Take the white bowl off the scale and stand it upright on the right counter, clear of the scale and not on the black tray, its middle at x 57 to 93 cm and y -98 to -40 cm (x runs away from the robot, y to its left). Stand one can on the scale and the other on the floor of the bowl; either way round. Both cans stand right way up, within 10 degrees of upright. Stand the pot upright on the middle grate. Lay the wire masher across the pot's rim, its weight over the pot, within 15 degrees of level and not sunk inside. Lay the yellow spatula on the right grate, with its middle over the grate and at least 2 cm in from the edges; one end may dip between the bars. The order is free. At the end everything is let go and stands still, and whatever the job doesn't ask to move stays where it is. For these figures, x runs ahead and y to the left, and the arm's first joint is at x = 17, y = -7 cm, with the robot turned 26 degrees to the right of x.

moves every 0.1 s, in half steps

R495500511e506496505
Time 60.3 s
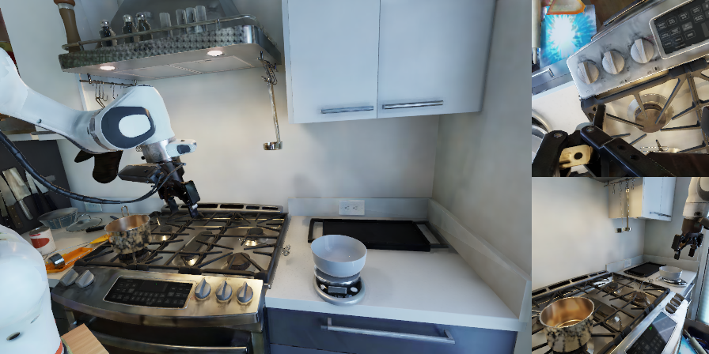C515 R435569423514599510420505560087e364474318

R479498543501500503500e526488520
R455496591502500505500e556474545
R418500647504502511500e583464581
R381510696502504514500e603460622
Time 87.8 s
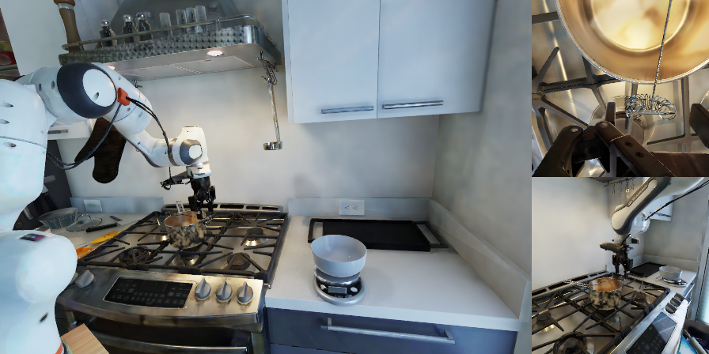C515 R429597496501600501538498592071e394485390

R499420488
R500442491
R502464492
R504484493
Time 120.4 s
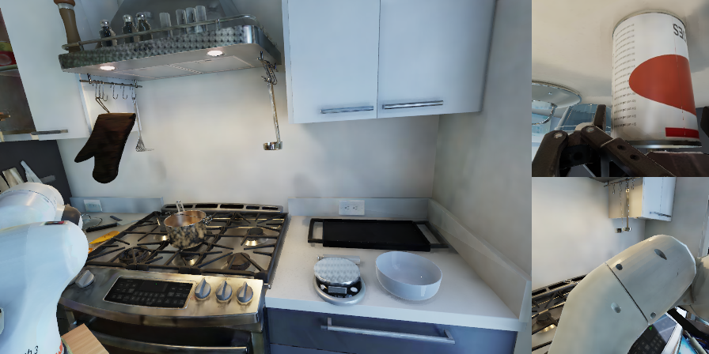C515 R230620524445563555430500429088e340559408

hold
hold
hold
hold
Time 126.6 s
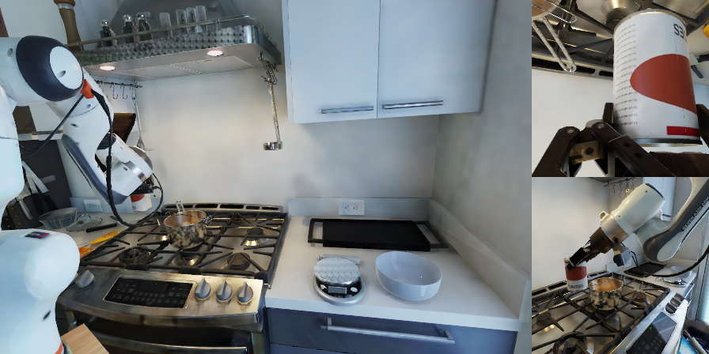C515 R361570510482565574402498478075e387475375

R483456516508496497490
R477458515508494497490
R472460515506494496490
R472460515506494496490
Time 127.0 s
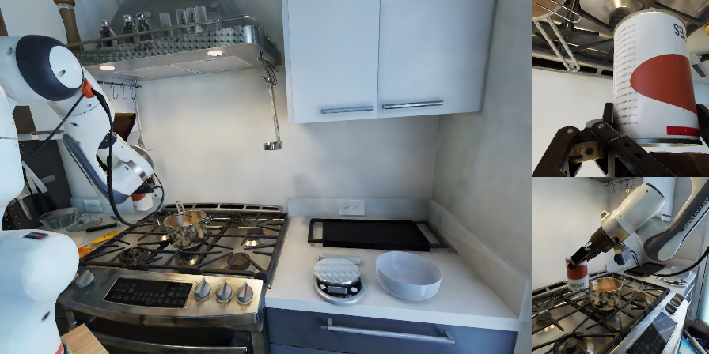C515 R362570510483565574402498479075e388475375

R472460515506494496490
R473458518508494497490
R480462519508496497490
R485474517505496498490
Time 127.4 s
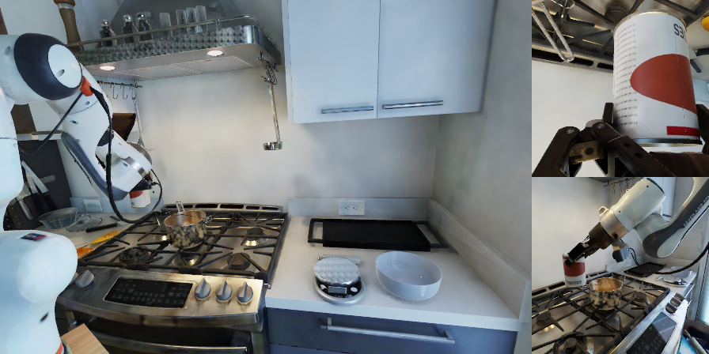C515 R359565511482564575403499477075e388475374

R492488512
R495500506
R501506503
R504508502
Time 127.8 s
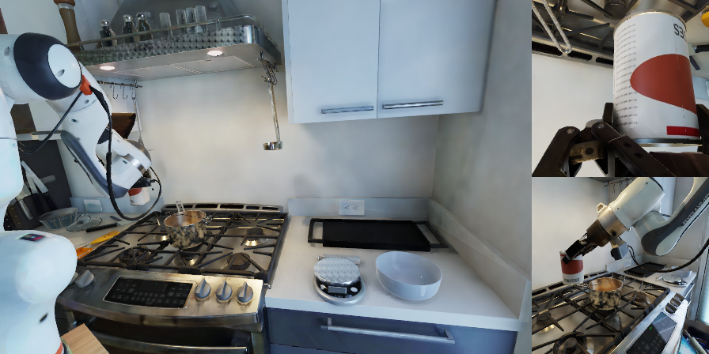C515 R358564512482563576403500476075e388474373

R503508504
R499506502
R496506503
R495504502
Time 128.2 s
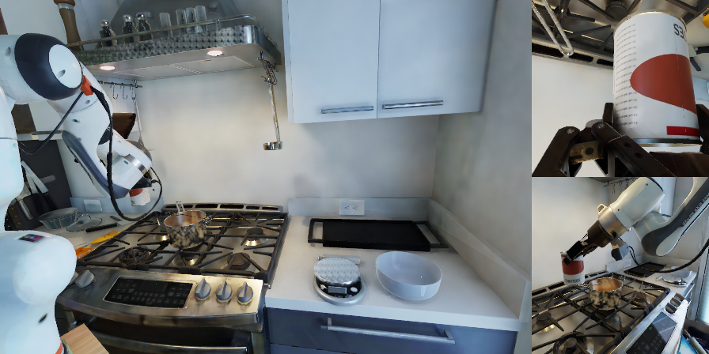C515 R359564512482563575403500476075e388475374

R496502503
R538502519499508502490e504504511
R653512556498534504490e522514529
R826528590497570505490e549530553
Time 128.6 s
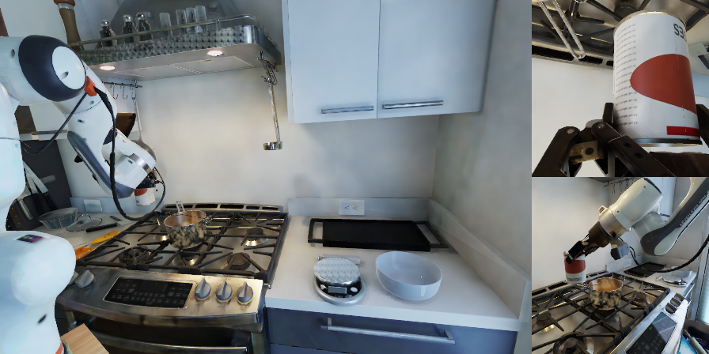C515 R369565516488564576401498486075e390476376

R792526577498560504490e543528548
R698522551499538502490e531522537
R797538535497560505490e551536550
R717528525497548505490e536528536
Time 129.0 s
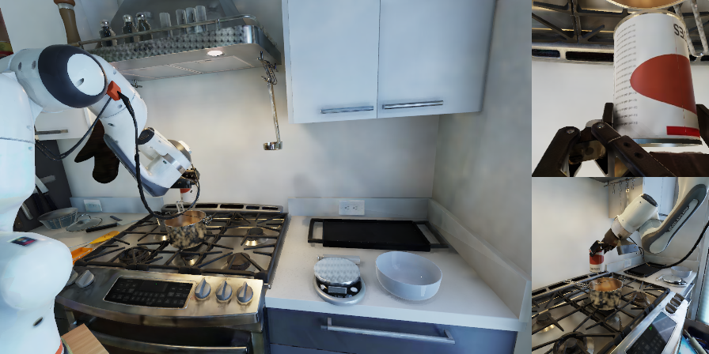C515 R414569523510565575402496517075e397480382

R922546485496584504490e575550551
R831538476497564501490e560540541
R729530479496542498490e541530529
R858544411496568498490e572552535
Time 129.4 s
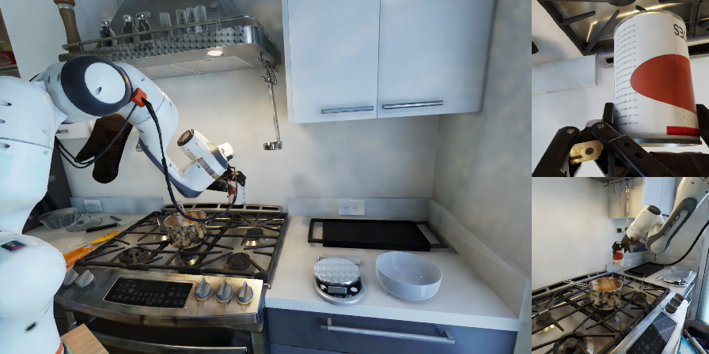C515 R465574518534566567413495550075e407485386

R767534429497554501490e553540528
R702524444498540499490e539532521
R841536347495568497490e575556524
R760530376496554498490e557544519
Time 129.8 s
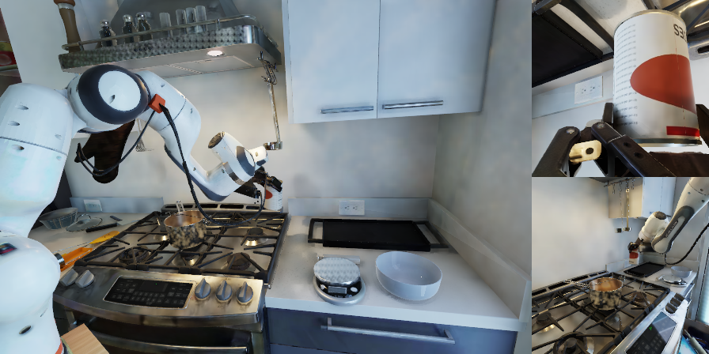C515 R500578506549567556429494570075e414489389

R693520403496540496490e542536514
R793526304495562493490e575558510
R718522347496550496490e556546510
R810520234495574493490e588568499
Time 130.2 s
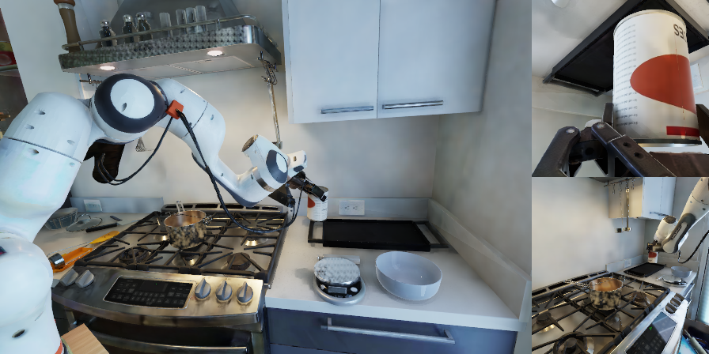C515 R545581477566566534457497590075e425496389

R723516300496552494490e567554500
R744512241495562493490e580566491
R655510331496540494490e553550497
R649506315495542493490e555552493
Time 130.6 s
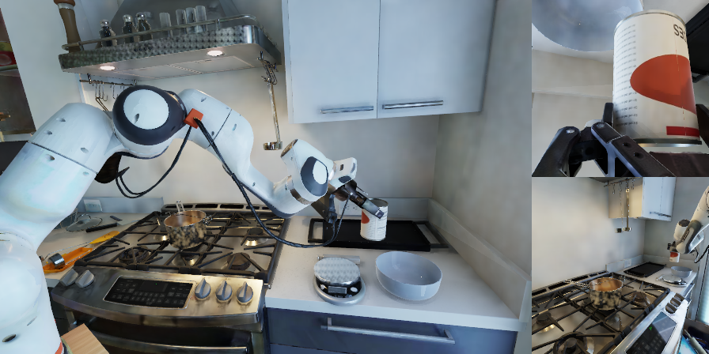C515 R579583439576564512486498599075e436503386

R610502354494532495490e540544495
R571500406495522497490e527532500
R537500456496510498490
R512500493
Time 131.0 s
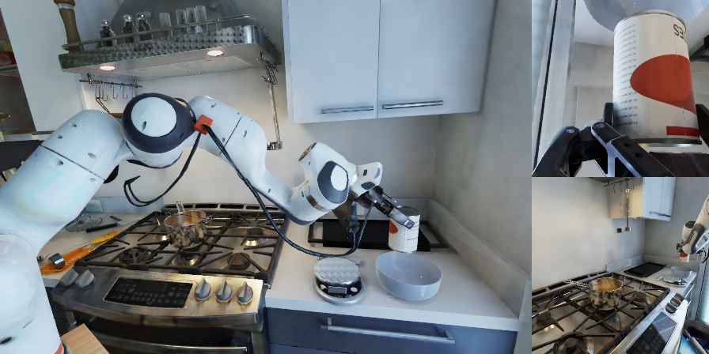C515 R590583424578563503497499600075e441508384

R502500505
hold
hold
hold
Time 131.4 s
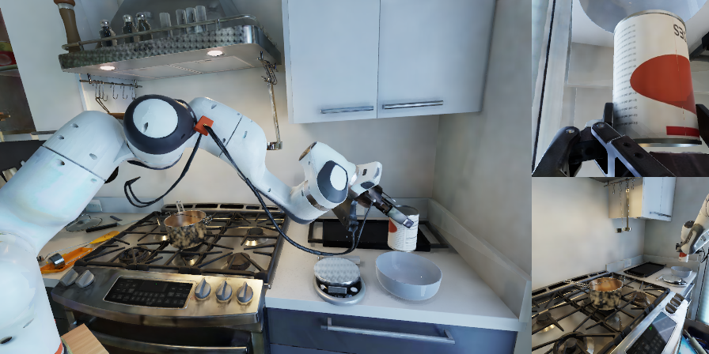C515 R590583425578563503498498600075e441508385

R501500494
R501498494
R501498494
R499500497
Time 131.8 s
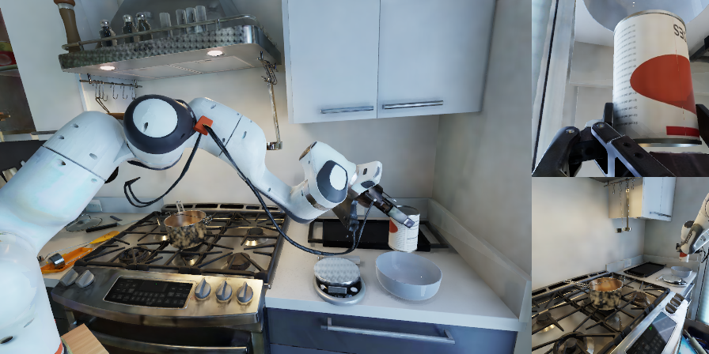C515 R591583424578563502497500600075e441508385

hold
hold
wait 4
R510524503
R521550506
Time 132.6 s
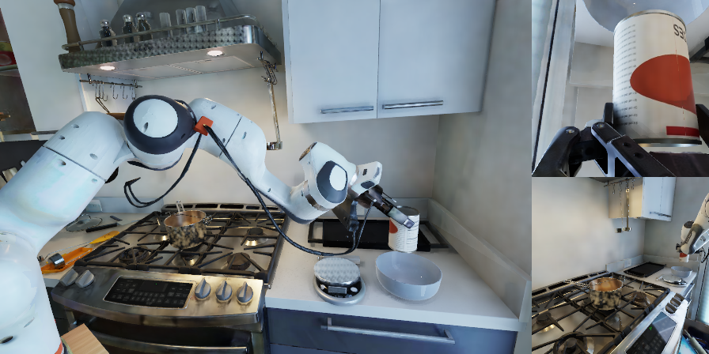C515 R591584424577563502497500600075e441510386

R530570511
R541582516
R544588515
R541588516
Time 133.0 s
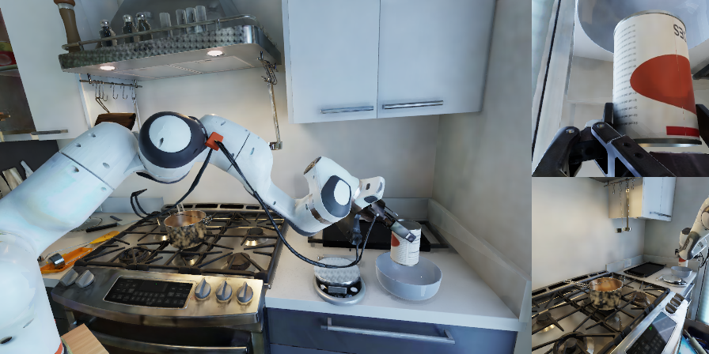C515 R593596425577564500498503600075e445518388

R533586514504500496490
R527586513506500496490
R523578512507500495490
R521570508507500495490
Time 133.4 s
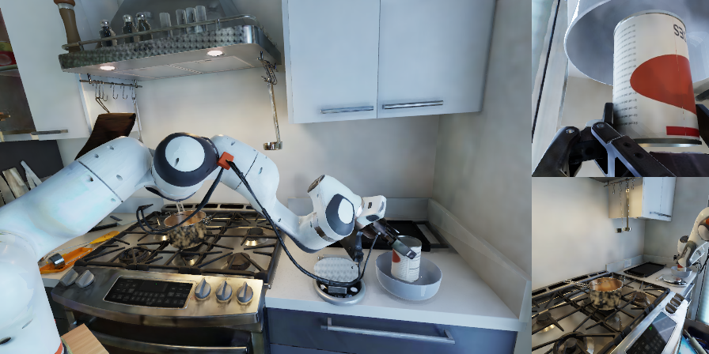C515 R595610426576565500498503600075e448528389

R520554505507500495490
R518542504507500495490
R516530503507498495490
R516520503507500495490
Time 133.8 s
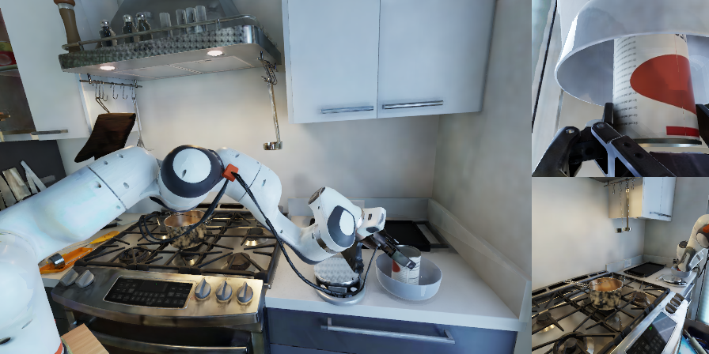C515 R595617427576564500498503600075e450534390

R515514501506500496490
R513512500506500496490
R512510499506500496490
R512510499506500496490
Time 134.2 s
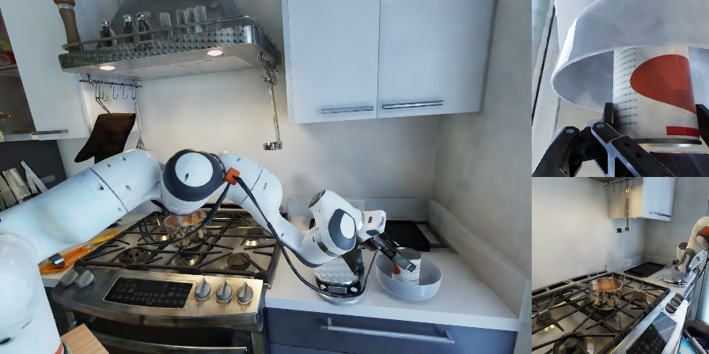C515 R596619427577564500497503600075e450536390

R512508499506500496490
R510506498506500496490
R510506498506500496490
R508506497508500497490
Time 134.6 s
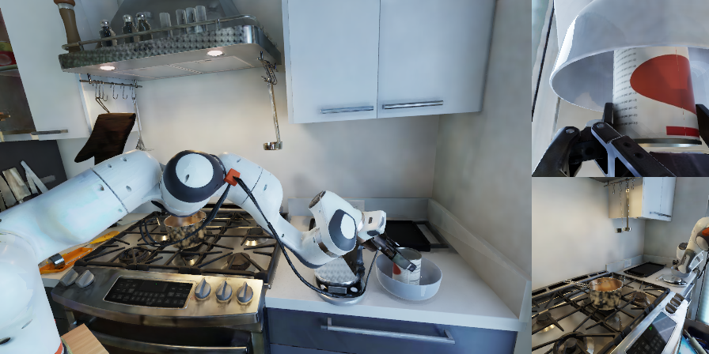C515 R596619427577564500497503600075e450537390

R508506497507500499514
R508508497505500498513
R504506500503500499513
R499508502502500501508
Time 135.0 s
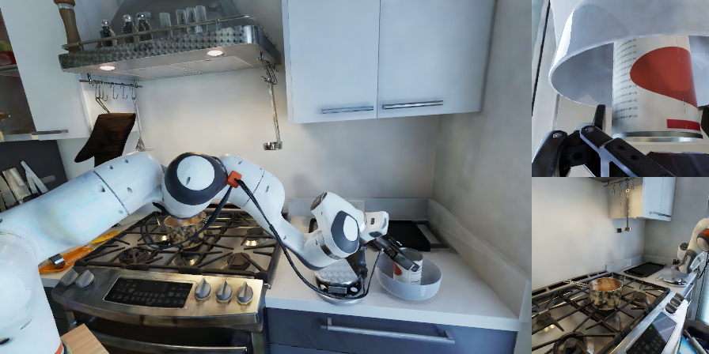C515 R598618427578562502497500600088e451538389

R495514502
R493516501
R478474500
R462426499
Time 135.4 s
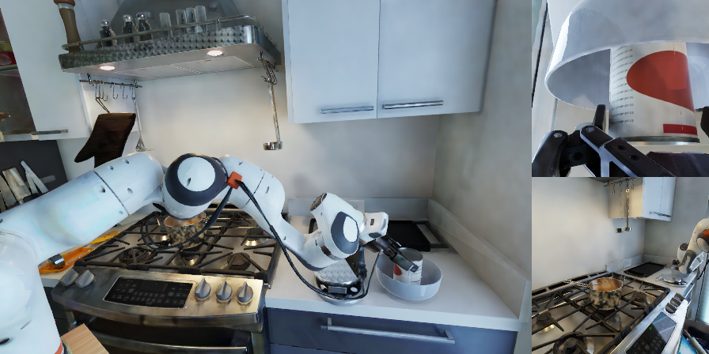C515 R598619427578562502497500600088e451538389

R435396510
R406382518
R387396527497504505500
R378420527498504508500
